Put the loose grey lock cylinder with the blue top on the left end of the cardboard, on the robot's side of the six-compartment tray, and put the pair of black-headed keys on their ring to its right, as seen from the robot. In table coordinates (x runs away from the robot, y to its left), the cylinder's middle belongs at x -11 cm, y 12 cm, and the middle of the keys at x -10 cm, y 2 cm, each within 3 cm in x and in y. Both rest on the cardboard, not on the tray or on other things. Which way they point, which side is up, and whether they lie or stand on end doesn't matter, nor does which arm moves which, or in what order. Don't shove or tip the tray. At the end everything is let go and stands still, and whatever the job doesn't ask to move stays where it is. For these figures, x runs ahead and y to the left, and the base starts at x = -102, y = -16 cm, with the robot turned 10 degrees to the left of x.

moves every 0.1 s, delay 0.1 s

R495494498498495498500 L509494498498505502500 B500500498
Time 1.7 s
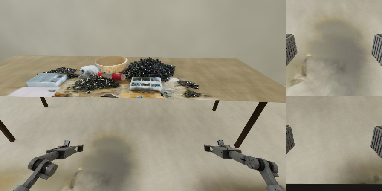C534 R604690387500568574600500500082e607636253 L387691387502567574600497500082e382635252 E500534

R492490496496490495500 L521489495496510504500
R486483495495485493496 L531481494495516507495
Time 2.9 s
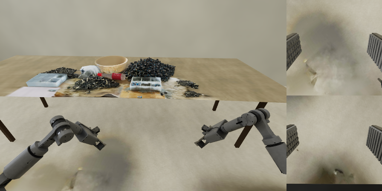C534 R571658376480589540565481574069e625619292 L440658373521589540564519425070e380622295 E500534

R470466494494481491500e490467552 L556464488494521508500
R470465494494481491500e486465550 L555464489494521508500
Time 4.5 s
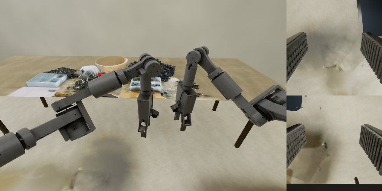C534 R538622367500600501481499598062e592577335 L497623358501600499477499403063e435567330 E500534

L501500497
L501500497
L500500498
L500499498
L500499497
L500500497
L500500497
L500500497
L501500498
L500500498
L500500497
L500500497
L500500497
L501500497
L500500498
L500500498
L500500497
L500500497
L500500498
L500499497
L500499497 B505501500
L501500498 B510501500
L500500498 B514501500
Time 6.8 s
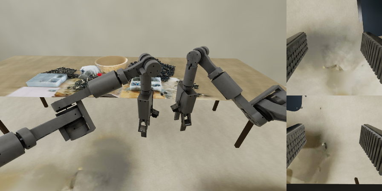C534 R538622367500600501481499598062e592577336 L497623358501600499477500403063e435567330 E500534

L500500497 B517502500
L500500497 B518502500
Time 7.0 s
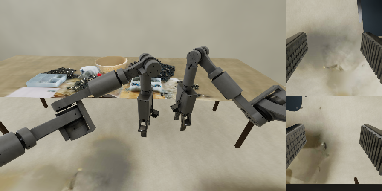C534 R538622367500600501481499598062e592577335 L497623358501600499477500403063e435567330 E500534

L500500497 B518503500
L500500498 B519503500
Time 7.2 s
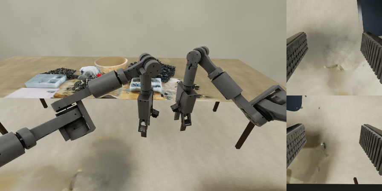C534 R538622367500600501481499598062e592577335 L497623358501600499477500403063e435567330 E500534

L501500498 B518503500
L500500497 B518503500
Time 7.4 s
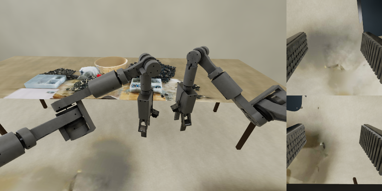C534 R538622367500600501481499598062e592577335 L497623358501600499477500403063e435567330 E500534

L500500497 B518503500
L500500497 B518503501
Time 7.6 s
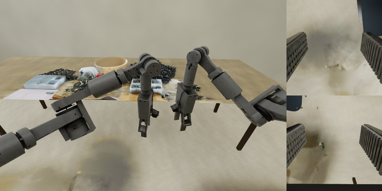C534 R538622367500600501481499598062e592577335 L497623358501600499477500403063e435567330 E500534

L500500497 B518503500
L500500498 B518502500
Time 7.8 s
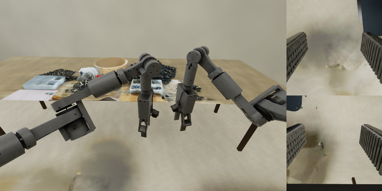C534 R538622367500600501481499598062e592577335 L497623358501600499477500403063e435567330 E500534

L501500498 B518502500
L500500497 B518502500
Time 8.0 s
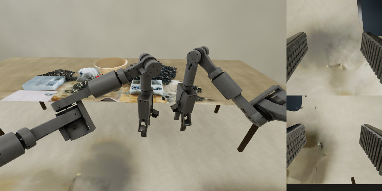C534 R538622367500600501481499598062e592577335 L497623358501600499477500403063e435567330 E500534

L500500497 B518503500
L500500497 B518503500
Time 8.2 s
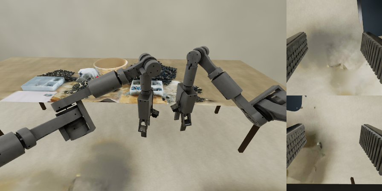C534 R538622367500600501481499598062e592577335 L497623358501600499477500403063e435567330 E500534

L500500497 B519503500
L500500498 B519503500
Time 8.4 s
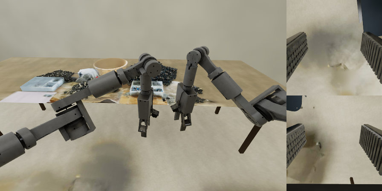C534 R538622367500600501481499598062e592577335 L497623358501600499477500403063e435567330 E500534

L501500498 B519503500
L501500497 B518503500
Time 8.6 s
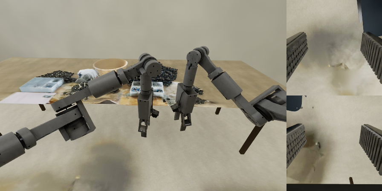C534 R538622367500600501481499598062e592577335 L497623358501600499477500403063e435567330 E500534

L500499497 B518502500
L500499497 B518502500
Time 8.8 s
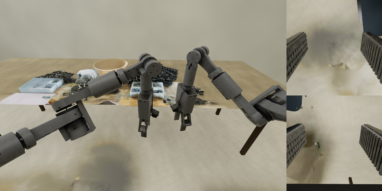C534 R538622367500600501481499598062e592577335 L497623358501600499477500403063e435567330 E500534

L500500497 B518502500
L500500498 B518503500
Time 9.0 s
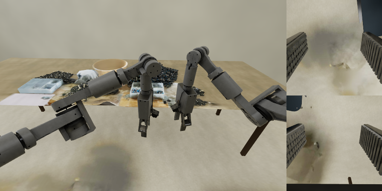C534 R538622367500600501481499598062e592577335 L497623358501600499477500403063e435567330 E500534

L500500498 B518503500
L500500497 B518503500
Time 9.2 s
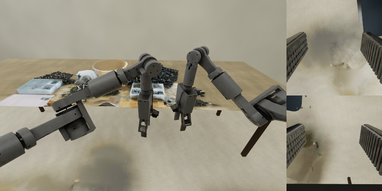C534 R538622367500600501481499598062e592577335 L497623358501600499477500403063e435567330 E500534

L500500497 B518503500
L500500497 B518502500
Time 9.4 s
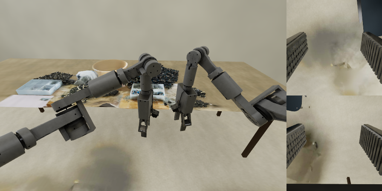C534 R538622367500600501481499598062e592577335 L497623358501600499477500403063e435567330 E500534

L500500497 B518502500
L500500498 B518502500
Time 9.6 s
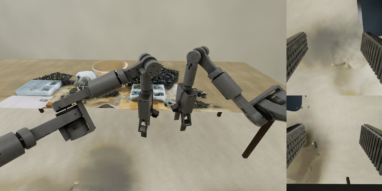C534 R538622367500600501481499598062e592577335 L497623358501600499477500403063e435567330 E500534

L500500498 B518503500
L500500497 B518503500
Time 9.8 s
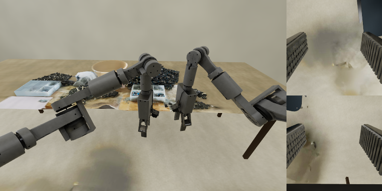C534 R538622367500600501481499598062e592577335 L497623358501600499477500403063e435567330 E500534

L501500497 B518503500
L501500498 B519503500
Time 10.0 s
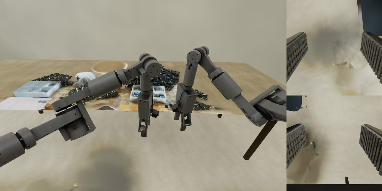C534 R538622367500600501481499598062e592577335 L497623358501600499477500403063e435567330 E500534

L500500498 B519503500
L500500497 B518503500
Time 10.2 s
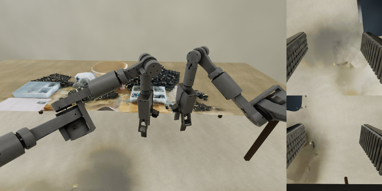C534 R538622367500600501481499598062e592577335 L497623358501600499477500403063e435567330 E500534

L500500497 B518503500
L500500497 B518502500
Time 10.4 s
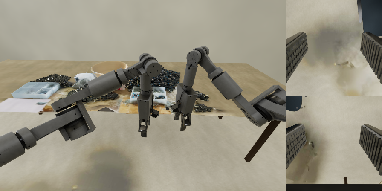C534 R538622367500600501481499598062e592577335 L497623358501600499477500403063e435567330 E500534

L500500497 B518502500
L500500498 B518502500
